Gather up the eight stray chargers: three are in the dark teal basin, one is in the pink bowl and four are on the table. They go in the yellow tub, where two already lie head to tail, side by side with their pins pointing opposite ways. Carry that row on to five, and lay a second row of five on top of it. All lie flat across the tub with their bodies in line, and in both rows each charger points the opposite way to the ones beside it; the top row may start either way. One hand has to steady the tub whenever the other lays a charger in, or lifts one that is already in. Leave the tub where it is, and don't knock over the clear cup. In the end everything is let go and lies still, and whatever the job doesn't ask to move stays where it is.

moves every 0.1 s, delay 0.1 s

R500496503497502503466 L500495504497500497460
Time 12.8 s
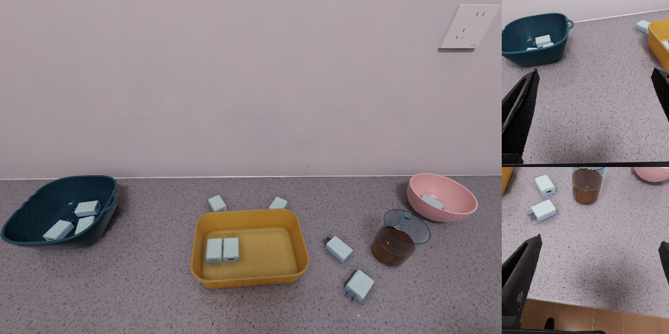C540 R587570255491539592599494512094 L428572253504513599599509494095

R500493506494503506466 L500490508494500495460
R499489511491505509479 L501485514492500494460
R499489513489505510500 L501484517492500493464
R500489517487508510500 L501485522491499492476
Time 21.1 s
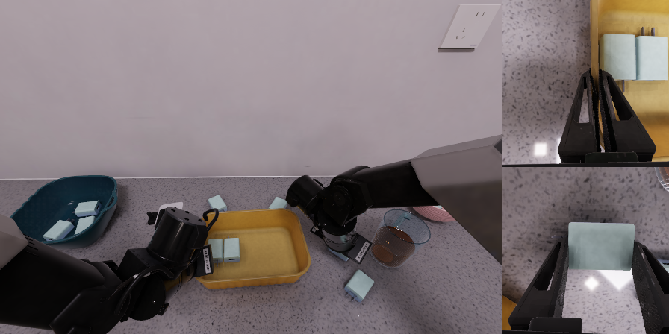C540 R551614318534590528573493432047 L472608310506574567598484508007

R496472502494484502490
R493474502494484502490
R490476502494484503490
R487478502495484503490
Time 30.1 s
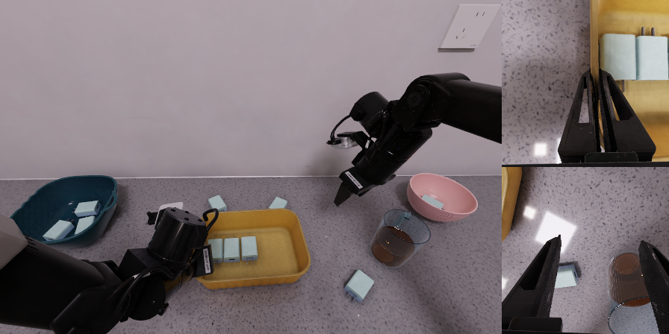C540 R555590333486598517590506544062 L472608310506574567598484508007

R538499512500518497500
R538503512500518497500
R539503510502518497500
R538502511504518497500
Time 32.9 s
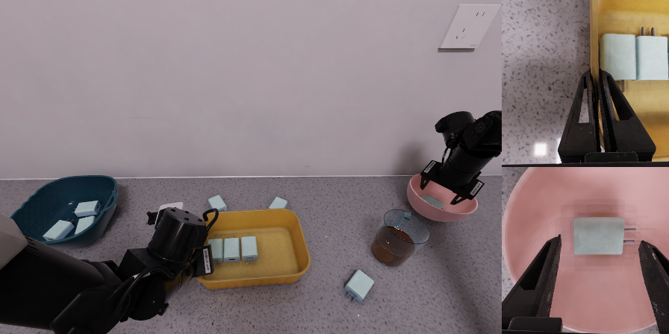C540 R623606351528592526564503423062 L472608310506574567598484508007

hold
hold
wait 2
R501502501499499499500
R500505501498497500500
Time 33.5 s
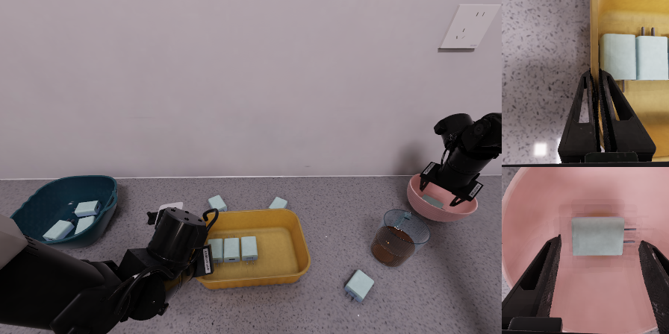C540 R623607350529592526563502423062 L472608310506574567598484508007

R499508501497496500500
R499511499497497501500
R499511500
R500509499
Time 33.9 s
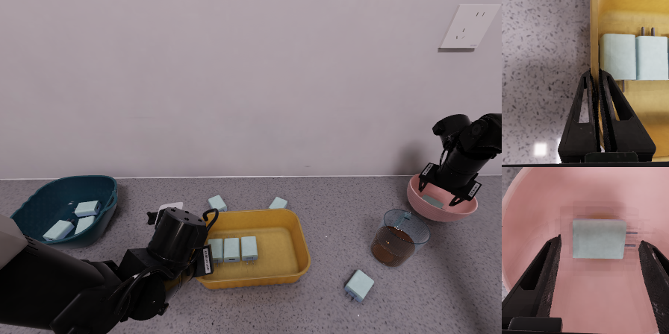C540 R623608351528593525566500425062 L472608310506574567598484508007

R500509499
R500508499
R500506500
R500507500
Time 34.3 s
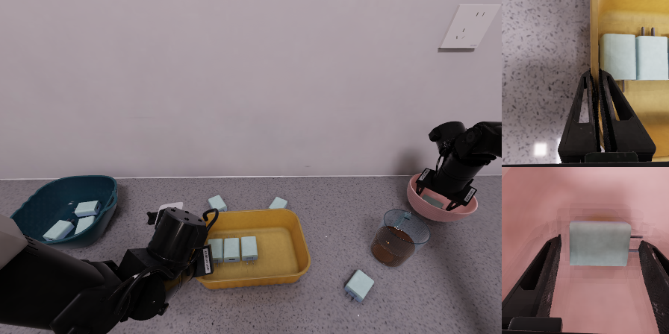C540 R623612351528593524566500425062 L472608310506574567598484508007

R500506499
R499503499
hold
R499498501500499500460
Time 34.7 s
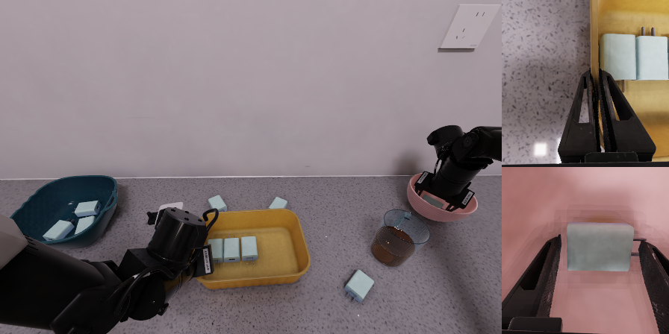C540 R623615350528593524566499425062 L472608310506574567598484508007

R500499500500499500460
R500500500500500500460
R499500500500500500460
R499500500500500500460
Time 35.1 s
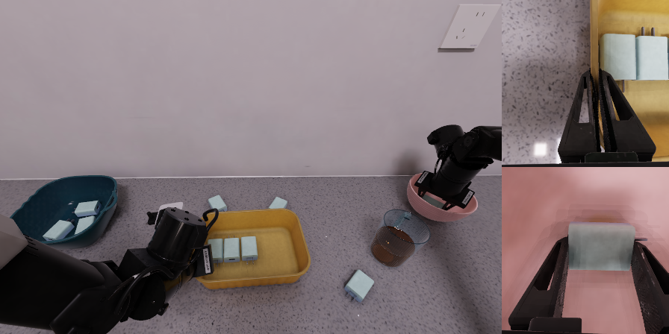C540 R623615351528593524567499425047 L472608310506574567598484508007

R500500500500500500460
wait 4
R499489500500496500490
R499478500501492499490
R497466501501488499490
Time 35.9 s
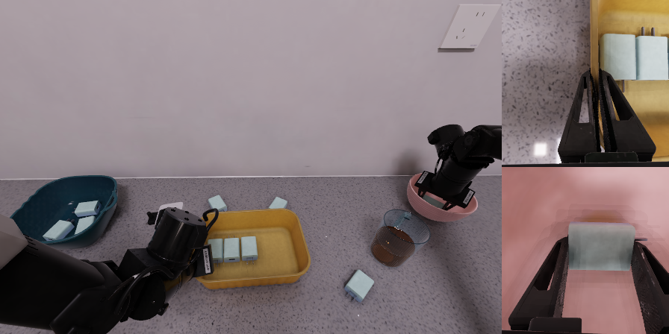C540 R622613350527593524570499428047 L472608310506574567598484508007

R494460500501486499490
R488462498500485499490
R482465496499484499490
R475469495499484500490
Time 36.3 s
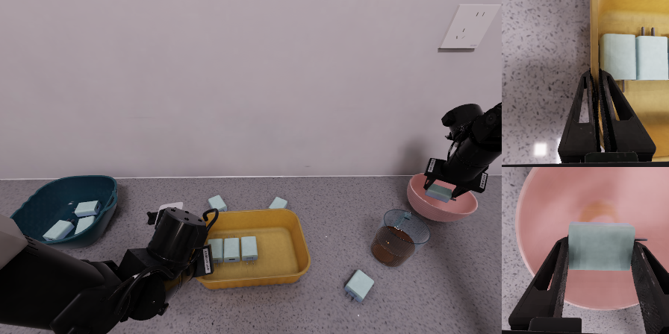C540 R619600349523593528583497444047 L472608310506574567598484508007

R471473495499483500490
R468477493499483500490
R466480492499483500490
R464483490498482500490
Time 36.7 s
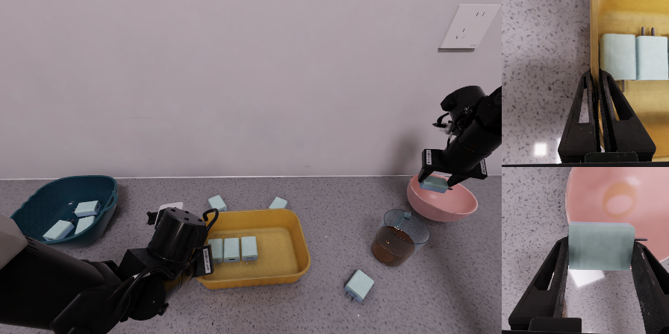C540 R610591347517594530593495462047 L472608310506574567598484508007

R463485490497483500490
R463488490497483500490
R463491492497482501490
R462492490498482501490
